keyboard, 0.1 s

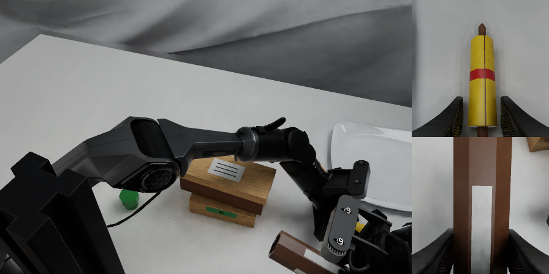R 181 501 213, -40 89 21, 46 0 89, 42. L 279 604 350, 63 71 -30, -43 0 -90, 31. Camera 616, 0 72 70, 100 0 0

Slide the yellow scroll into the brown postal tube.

R> x11 L> a1 f2 x2
